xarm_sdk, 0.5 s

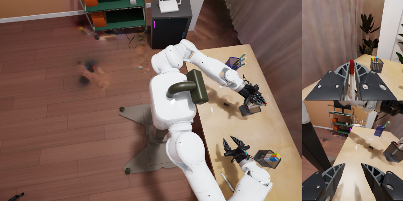R 356 -183 110, -9 84 -53, 98 17 11, 44. L 563 -14 231, 71 -70 -11, -70 -71 -3, 11. Camera -130 -199 1060, 4 33 -94, 99 -13 0
right.set_servo_cartesian([355.9, -183.2, 109.8, 168.7, -57.2, 109.3])
right.set_gripper_position(427)
left.set_servo_cartesian([563.2, -14.0, 230.8, -164.2, -83.4, -60.4])
left.set_gripper_position(108)

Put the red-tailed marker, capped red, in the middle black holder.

right.set_servo_cartesian([339.4, -314.4, 80.4, 174.0, -29.1, 108.8])
right.set_gripper_position(431)
left.set_servo_cartesian([631.8, -26.6, 243.0, -150.8, -81.3, -54.9])
left.set_gripper_position(0)
